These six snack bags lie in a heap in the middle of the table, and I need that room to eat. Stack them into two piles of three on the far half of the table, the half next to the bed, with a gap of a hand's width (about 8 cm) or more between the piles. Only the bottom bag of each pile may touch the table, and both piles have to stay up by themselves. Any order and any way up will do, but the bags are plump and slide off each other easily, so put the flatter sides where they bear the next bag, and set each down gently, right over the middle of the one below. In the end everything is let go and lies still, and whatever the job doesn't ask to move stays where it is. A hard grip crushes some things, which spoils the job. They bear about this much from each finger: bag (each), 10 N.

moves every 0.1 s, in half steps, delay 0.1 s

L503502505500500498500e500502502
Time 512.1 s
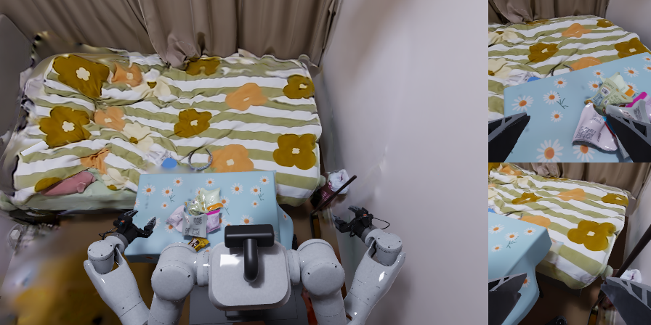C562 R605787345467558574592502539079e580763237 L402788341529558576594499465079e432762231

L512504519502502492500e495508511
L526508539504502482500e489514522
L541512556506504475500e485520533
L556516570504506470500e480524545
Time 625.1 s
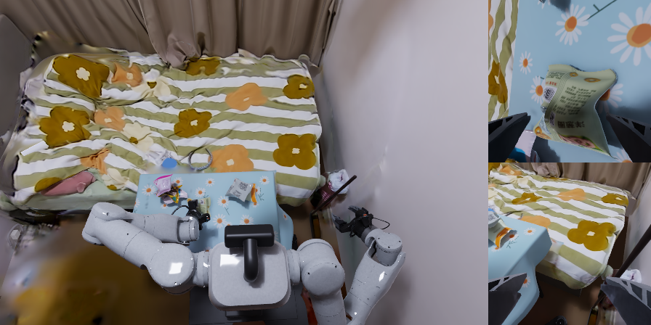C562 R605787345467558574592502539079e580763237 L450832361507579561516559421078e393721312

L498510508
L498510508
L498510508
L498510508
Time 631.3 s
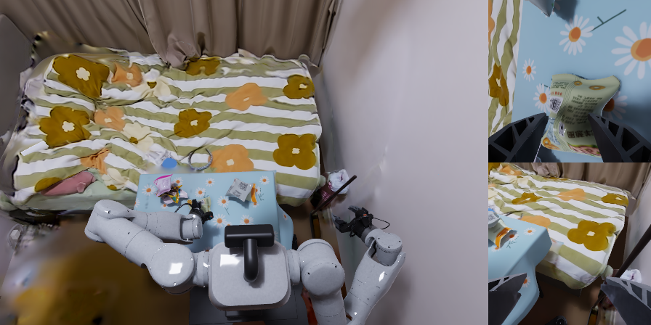C562 R605787345467558574592502539079e580763237 L453829363507579561516559421040e394721314

L500500500500500500507
hold
L500500500500500500507
hold
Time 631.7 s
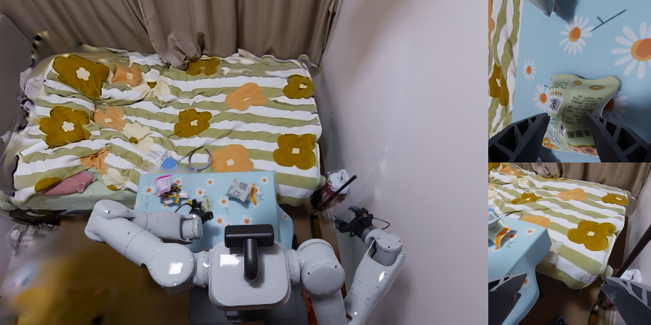C562 R605787345467558574592502539079e580763237 L453829363507579561516559421036e394721314

L500500500500500500507
hold
L500500500500500500507
hold
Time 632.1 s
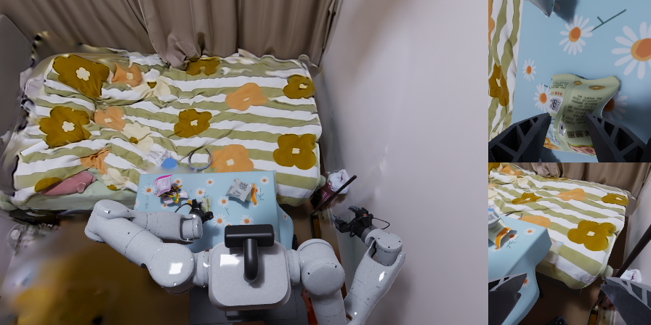C562 R605787345467558574592502539079e580763237 L453829363507579561516559421033e394721314

L500500500500500500507
hold
L500500500500500500507
hold
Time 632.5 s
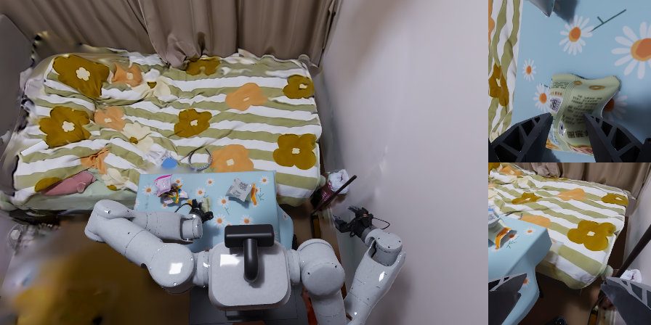C562 R605787345467558574592502539079e580763237 L453829363507579561516559421030e394721314

L500500500500500500507
hold
L500500500500500500507
hold
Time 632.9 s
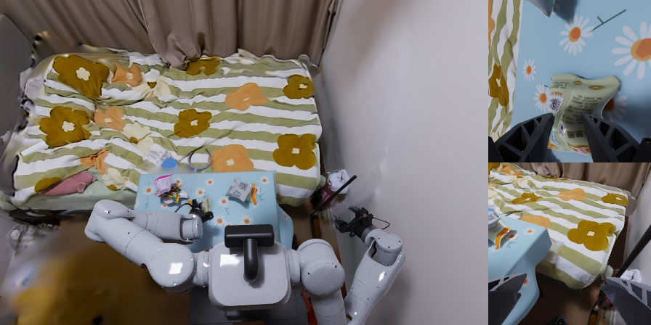C562 R605787345467558574592502539079e580763237 L453829363507579561516559421027e394721314

L500500500500500500507
hold
L500500500500500500507
hold
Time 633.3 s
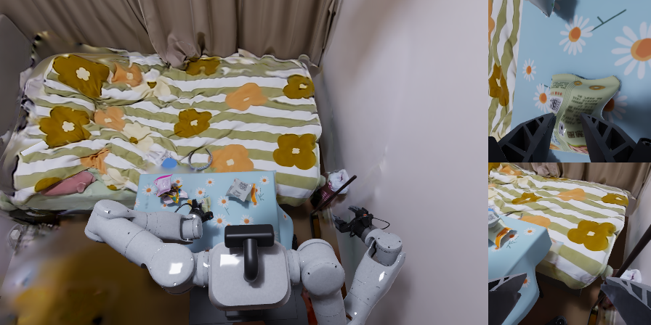C562 R605787345467558574592502539079e580763237 L453829363507579561516559421024e394721314

L500500500500500500507
hold
L500500500500500500507
hold
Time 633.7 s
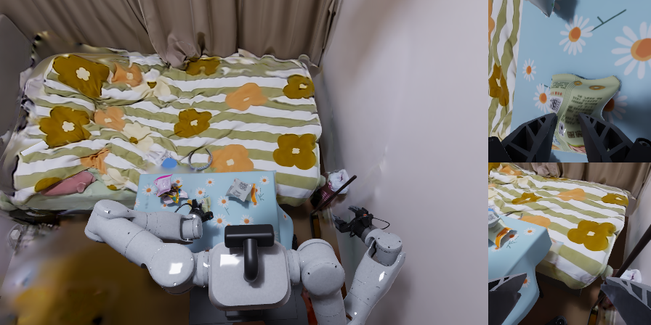C562 R605787345467558574592502539079e580763237 L453829363507579561516559421020e394721314

L500500500500500500507
hold
L500500500500500500507
hold
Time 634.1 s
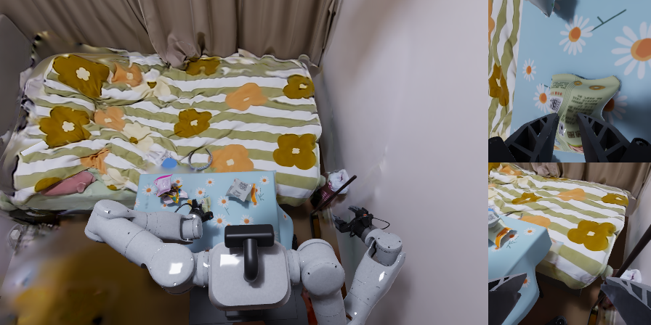C562 R605787345467558574592502539079e580763237 L453829363507579561516559421017e394721314

L500500500500500500507
hold
L500500500500500500507
hold
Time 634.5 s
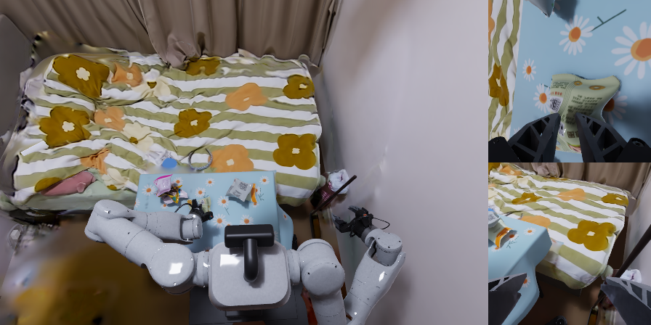C562 R605787345467558574592502539079e580763237 L453829363507579561516559421014e394721314

L500500500500500500507
hold
L500500500500500500507
hold
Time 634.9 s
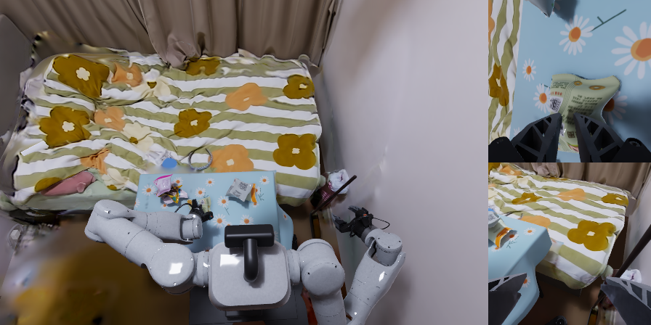C562 R605787345467558574592502539079e580763237 L453829363507579561516559421011e394721314

L500500500500500500507
hold
L500500500500500500507
hold
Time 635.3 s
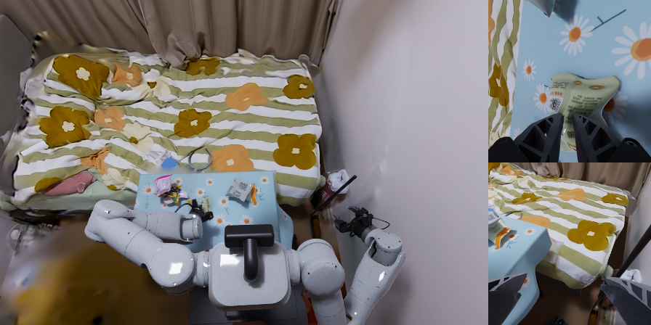C562 R605787345467558574592502539079e580763237 L453829363507579561516559421007e394721314

L500500500500500500507
hold
L500500500500500500507
hold
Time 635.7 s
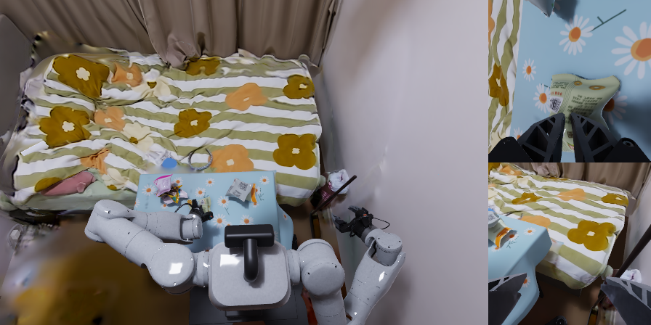C562 R605787345467558574592502539079e580763237 L453829363507579561516559421004e394721314

L500500500500500500507
hold
L500500500500500500507
hold
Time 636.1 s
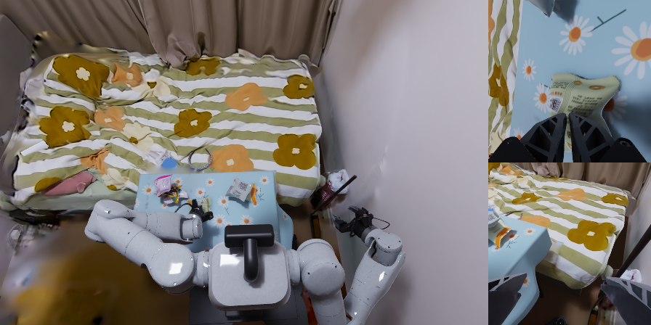C562 R605787345467558574592502539079e580763237 L453829363507579561516559421001e394720314

L500500500500500500507
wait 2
L497488495505514503490
L494478490511528505500
L492484490507520504500
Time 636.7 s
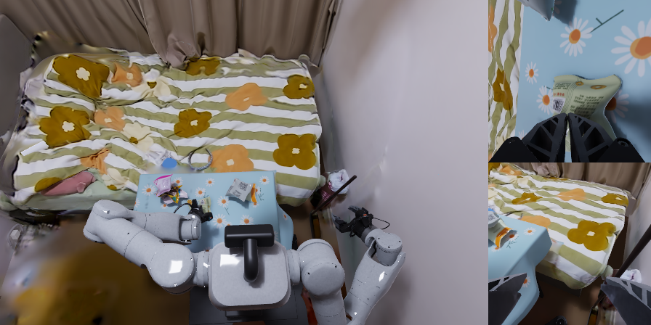C562 R605787345467558574592502539079e580763237 L453827362512576563507563423000e393718313

L488486489509522506540
L492478490513532507540
L483484484513534507540
L480486487515536507540
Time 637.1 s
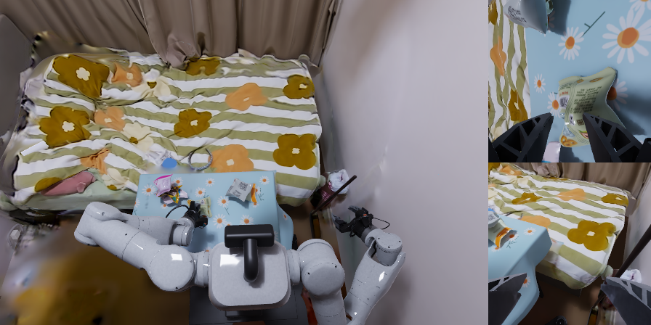C562 R605787345467558574592502539079e580763237 L452823360523571566489569429043e391713309

L472494488514534509535
L470498489514534509520
L471502492516534510506
L471504494516534510500
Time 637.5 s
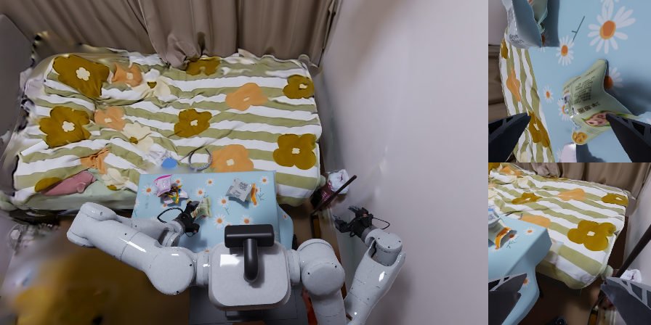C562 R605787345467558574592502539079e580763237 L448822358536565566468576443078e390708308

L475506492514534509500
L475508494514532509500
L480506496509520506500
L483510494507518506500
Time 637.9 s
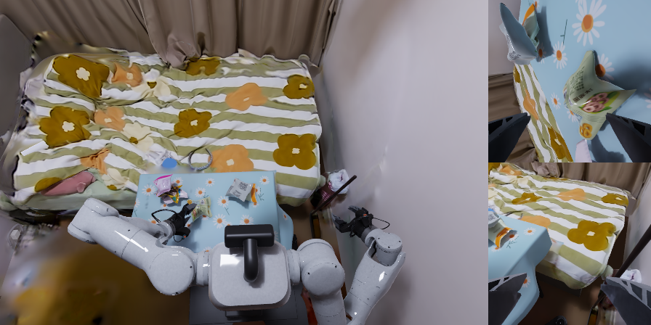C562 R605787345467558574592502539079e580763237 L443823357546561564454578458078e392707311

L489508495509522504500
L484512497509522504500
L489510495507514504500
L492510498505512503500
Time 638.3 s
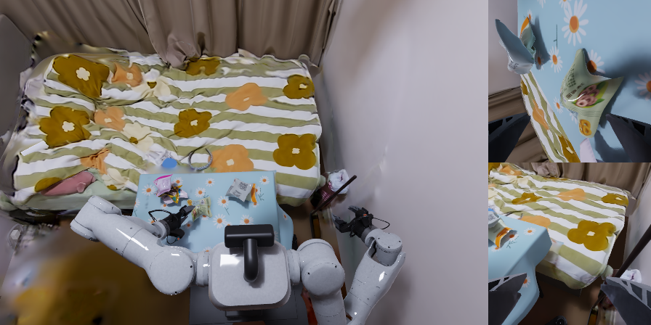C562 R605787345467558574592502539079e580763237 L441824356553559561447579470078e393708313

L496508499505514503500
L494508501507514504500
L494508499507514504500
L494508499505512503500
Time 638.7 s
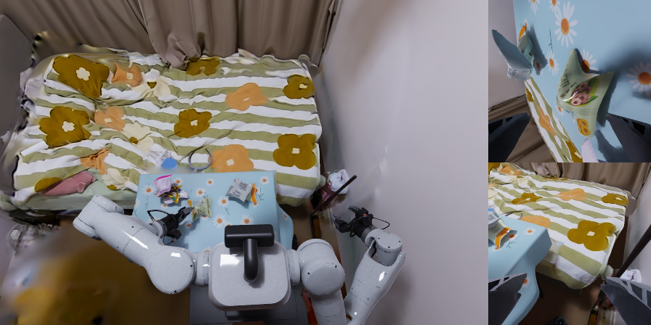C562 R605787345467558574592502539079e580763237 L440825356558557558443580479078e394710314

L496506501503510503500
L498506502504508501500
L500508502506510501500
L498510500505510503500
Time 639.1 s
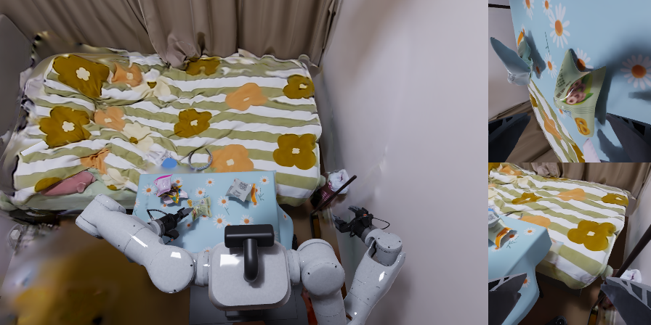C562 R605787345467558574592502539079e580763237 L439827356561556556441579485078e394711315

L498510500503510503500
L500508500504510501500
L500508502506510501500
L498510502505510503500
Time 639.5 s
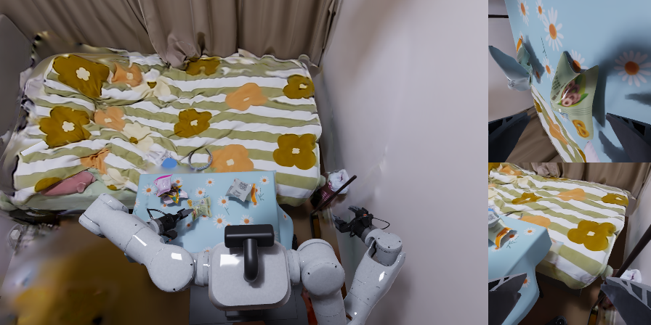C562 R605787345467558574592502539079e580763237 L439828357564555554439579492078e395713317

L498508500503510503500
L500504500
hold
hold
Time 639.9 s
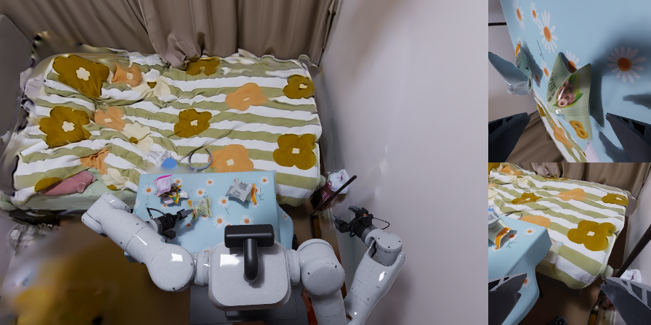C562 R605787345467558574592502539079e580763237 L438829357565555553438578495078e396715318

hold
L509506504500500500492
L516510510500500500492
L518512512500500500495
L514512511
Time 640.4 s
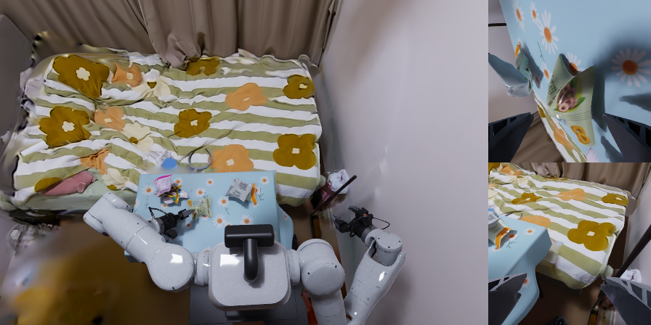C562 R605787345467558574592502539079e580763237 L441831358566555552438578496070e397716319

L512510511
L510510510
L510510508
L508510508
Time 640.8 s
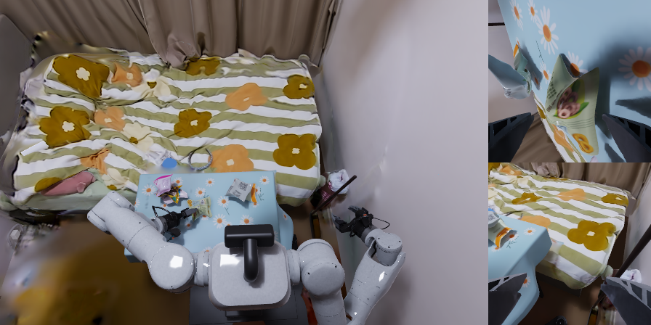C562 R605787345467558574592502539079e580763237 L443833360566555552438578496070e398718320

L507508508
L507506508
L505506505
L505504505
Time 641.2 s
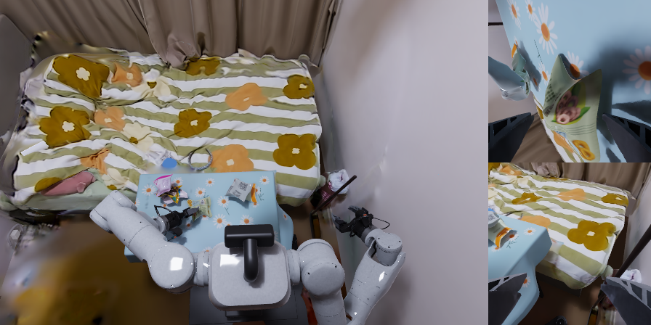C562 R605787345467558574592502539079e580763237 L445834361566555552438578496070e399719321

L503506505
L505506505
L505506505
L505504507
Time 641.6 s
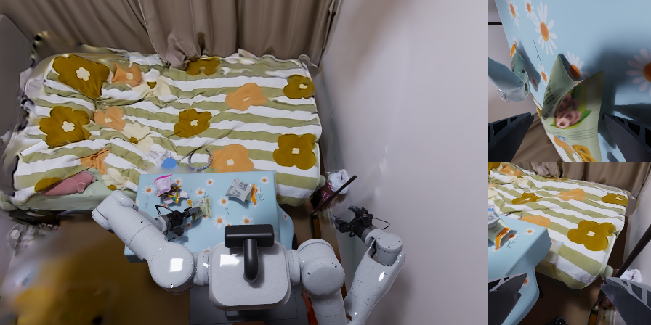C562 R605787345467558574592502539079e580763237 L446835362566555552438578496070e400720322

L505506507
L505506505
L505506505
L505506505
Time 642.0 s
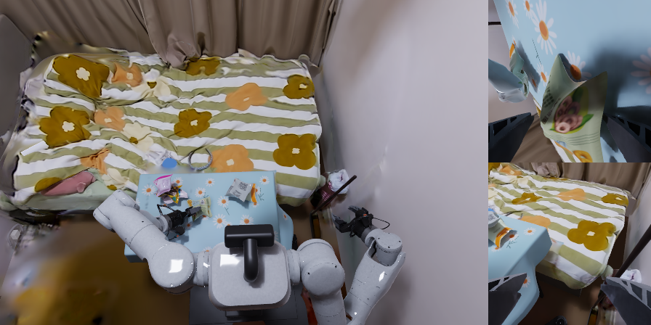C562 R605787345467558574592502539079e580763237 L447836363566555552438578496070e401721323

L505506505
L503504505
hold
hold
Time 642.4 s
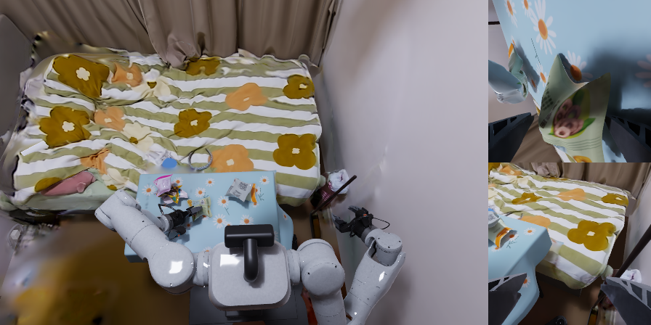C562 R605787345467558574592502539079e580763237 L448836363566555552438578496070e401722323

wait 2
L500502502
L502504502
L502502500498500500495
L500500500498500500495
L500500502500500500493
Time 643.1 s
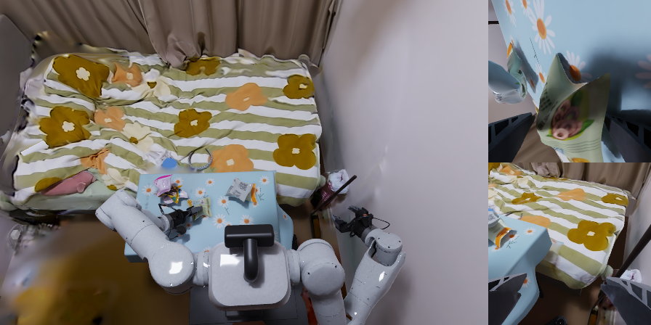C562 R605787345467558574592502539079e580763237 L448837364565555552438578495066e402722324

L500500500500500500493
L500500500500500500493
hold
hold
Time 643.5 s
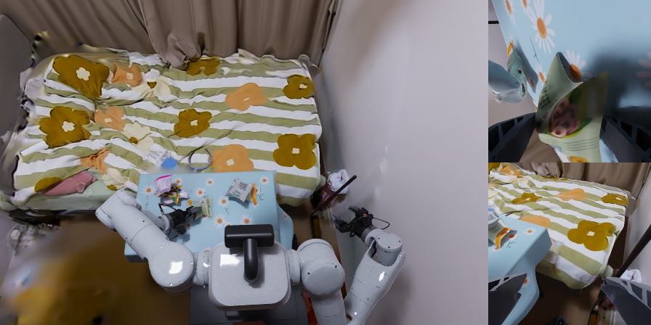C562 R605787345467558574592502539079e580763237 L448837364565555552438578495059e402722324

hold
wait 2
L500500500500500500495
L500500500500500500495
L500500500500500500493
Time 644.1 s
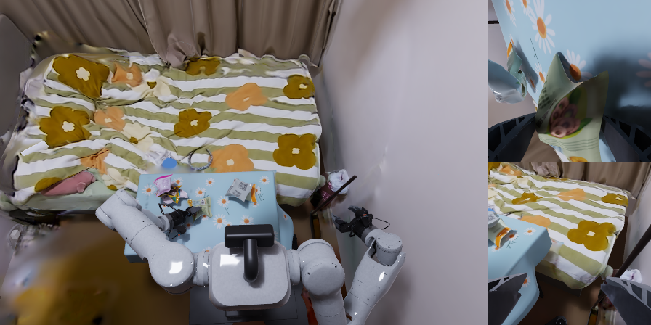C562 R605787345467558574592502539079e580763237 L448837364565555552438578495056e402722324

L500500500500500500493
L500500500500500500493
L500500500500500500493
L500500500500500500495
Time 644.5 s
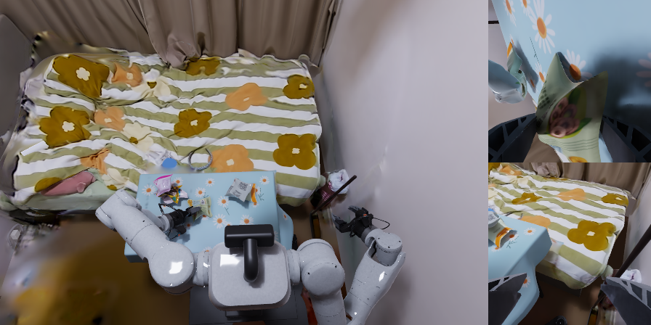C562 R605787345467558574592502539079e580763237 L448837364565555552438578495053e402722324

L500500500500500500495
L500500500500500500507
hold
hold
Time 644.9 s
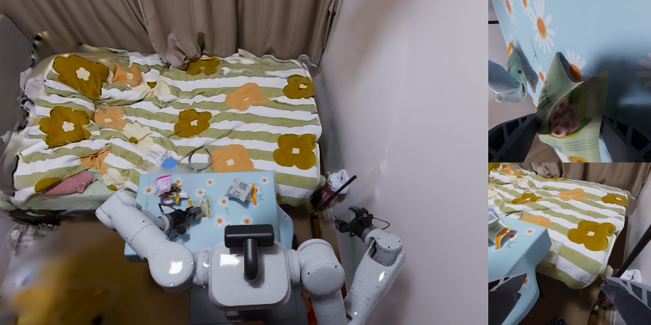C562 R605787345467558574592502539079e580763237 L448837364565555552438578495053e402722324

hold
L500494500
L500490500
L500492500
hold
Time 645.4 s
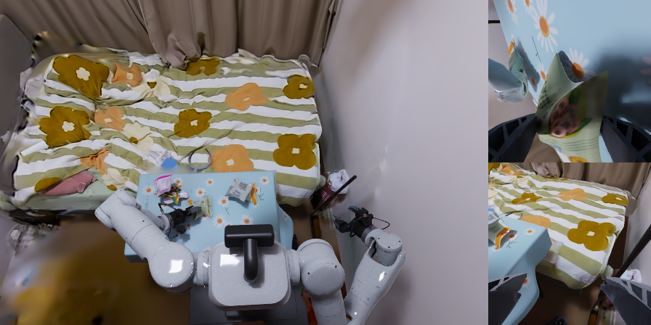C562 R605787345467558574592502539079e580763237 L448836364565555552438578495053e401721324

hold
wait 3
L500488500
L502476498
L504470501
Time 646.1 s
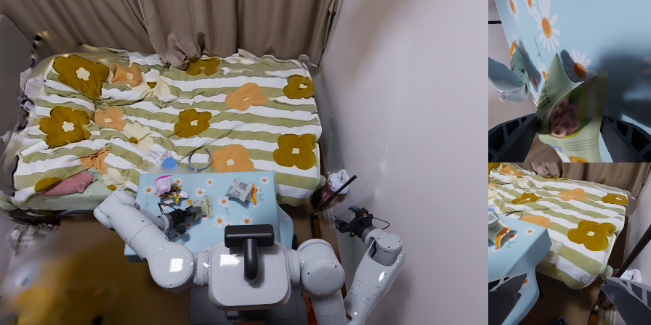C562 R605787345467558574592502539079e580763237 L448834364565555552438578495053e401719323

L506476501
L505476503
L506472501
L508468502
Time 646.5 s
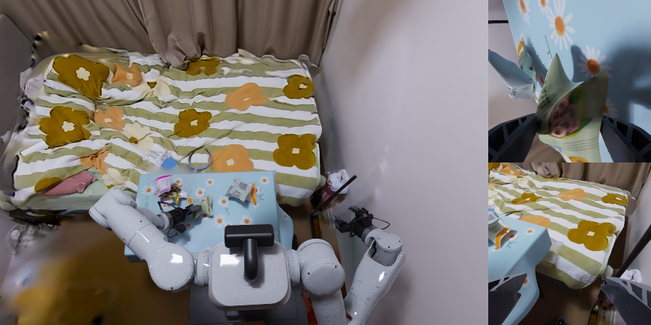C562 R605787345467558574592502539079e580763237 L449828364565555552438578495053e400714323

L508470502
L508472502
L508472502
L508470502
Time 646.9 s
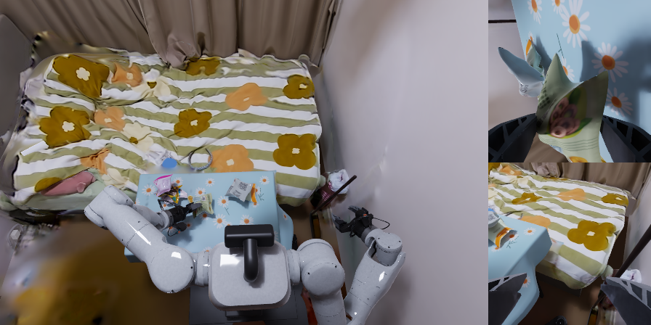C562 R605787345467558574592502539079e580763237 L451823364565555552438578495053e399708322

L510470502
L510470500
L510470500
L506478501
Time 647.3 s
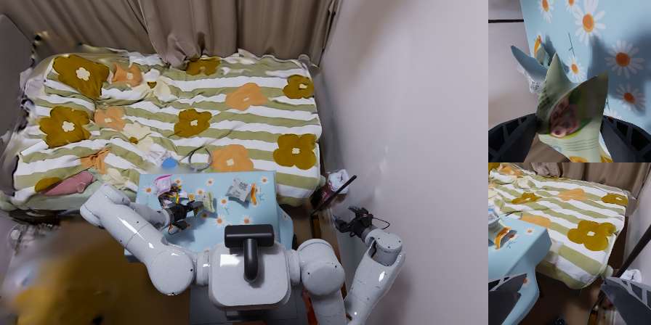C562 R605787345467558574592502539079e580763237 L453817364565555552438578495053e399703321

L506478501
L508476500
L510470500
L512470501
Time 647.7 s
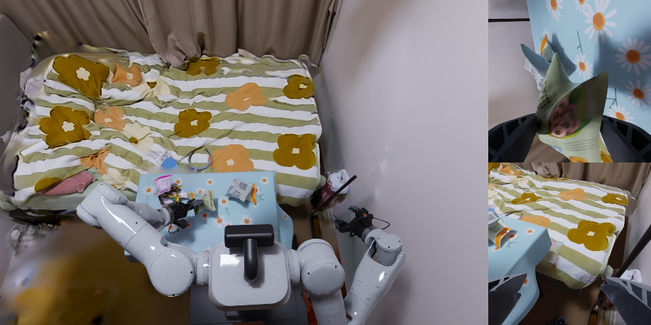C562 R605787345467558574592502539079e580763237 L454812364565555552438578495053e399699320

L512470503
L508478502
L502490500
hold
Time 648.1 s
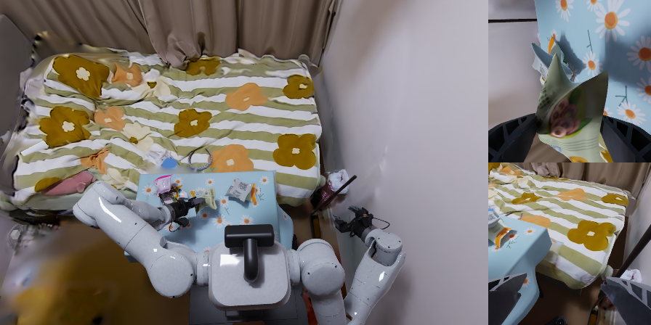C562 R605787345467558574592502539079e580763237 L455808365565555552438578495053e399695319

hold
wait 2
L510500519498502502500e510496510
L538500560492510508500e535486536
L584490602488520516500e567474566
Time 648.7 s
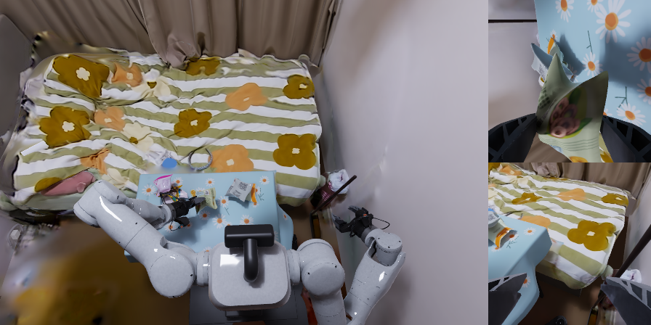C562 R605787345467558574592502539079e580763237 L458809368565559548436576493053e404693323

L636474616488528518500e596470578
L676460592486534515500e609472575
L679460551486532509500e600480559
L630468522491524504500e568490535
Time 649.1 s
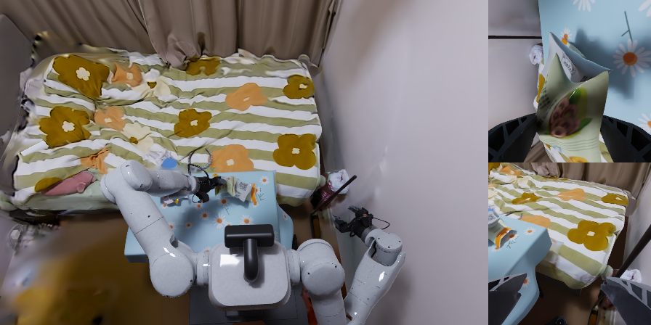C562 R605787345467558574592502539079e580763237 L488803386565571527427568499053e419689335

L558486507498510502500e528498514
L513496505
hold
hold
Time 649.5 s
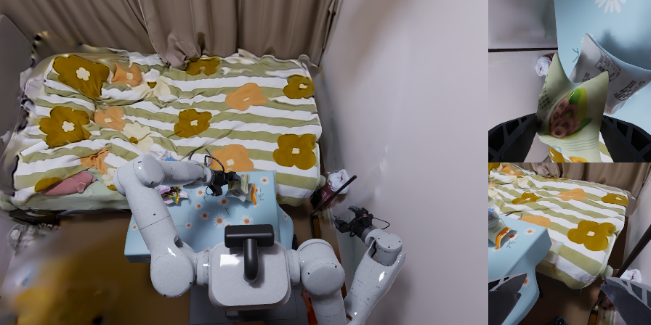C562 R605787345467558574592502539079e580763237 L495802387566572523426567501053e425688338

hold
L500508502
L500514502
L500518502502502500500
L502516502
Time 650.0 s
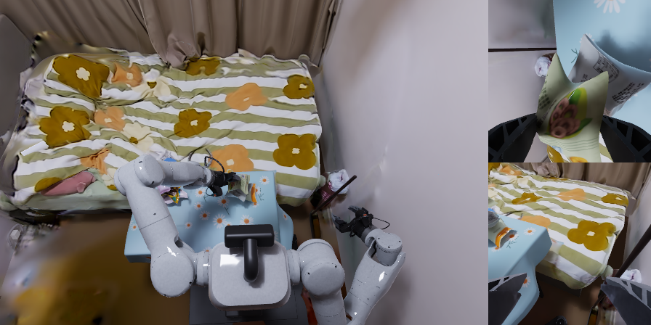C562 R605787345467558574592502539079e580763237 L495804386566572523426567501053e426689339

L500514502
L500512502504500501500
L500508502
L500508500
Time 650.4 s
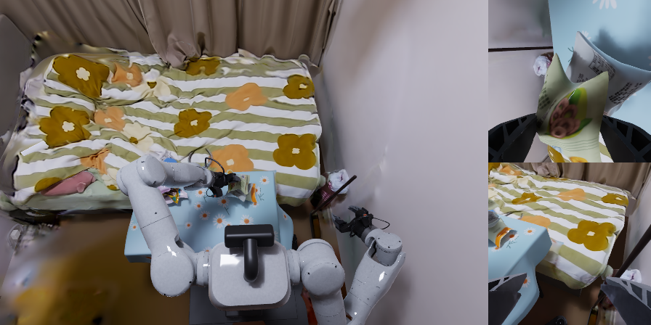C562 R605787345467558574592502539079e580763237 L495806387565572525426567502053e426691339

L502510498
L500510500
L500508502
L500508502
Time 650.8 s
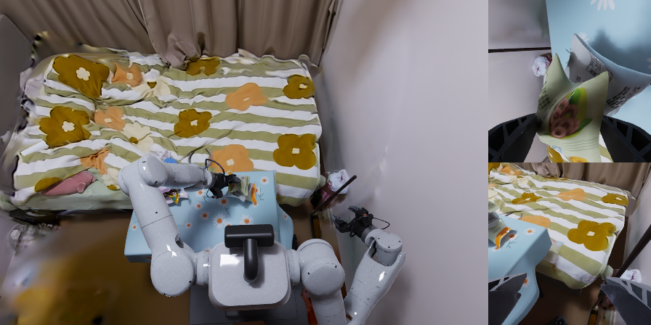C562 R605787345467558574592502539079e580763237 L495808387565572524426567502053e426693340

L502508502
L502508502
L502508502502502498500
L500508502
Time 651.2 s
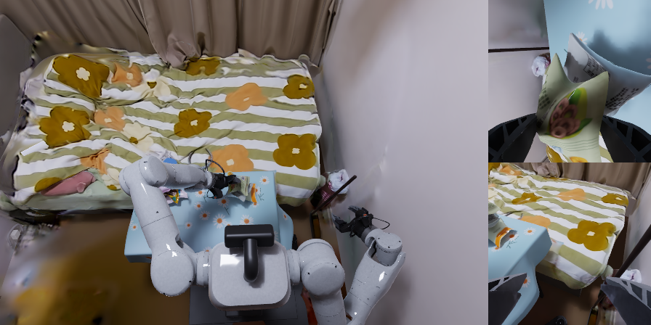C562 R605787345467558574592502539079e580763237 L495810387566571524426567503053e427694341

L500510500
L500508502
L500506500
hold
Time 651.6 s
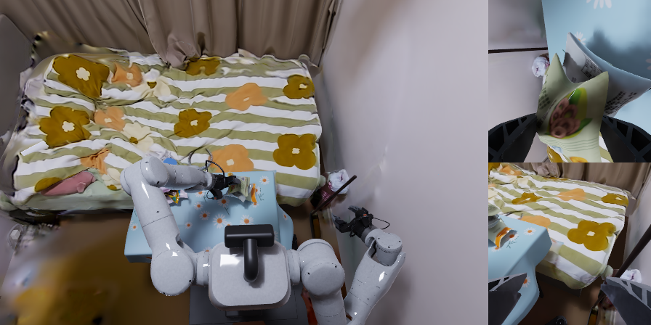C562 R605787345467558574592502539079e580763237 L495811387566571524426567503053e427695341

hold
hold
hold
L500500502502500500514
L500500502502500500513
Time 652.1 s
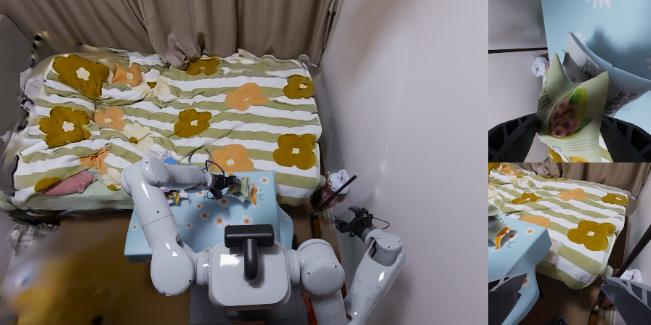C562 R605787345467558574592502539079e580763237 L495811387566571525426567504058e427695341

L500500498500500500508
hold
hold
hold
